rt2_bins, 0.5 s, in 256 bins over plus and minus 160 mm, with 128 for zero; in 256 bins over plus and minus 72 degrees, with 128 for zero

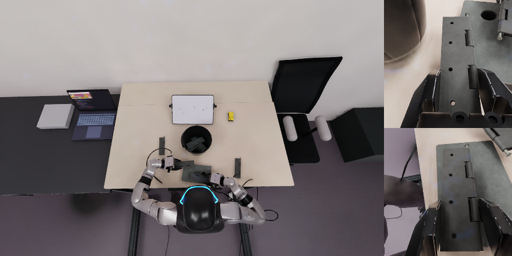R 166 -49 53, 21 83 -52, 97 -24 2, 37. L 254 93 59, 4 -86 -51, -100 -3 -3, 37. Camera 48 17 1081, 40 0 -92, -4 -100 -1

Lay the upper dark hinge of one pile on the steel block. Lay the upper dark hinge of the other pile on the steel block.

0 130 136 116 128 128 133 200 125 91 110 128 128 113 198
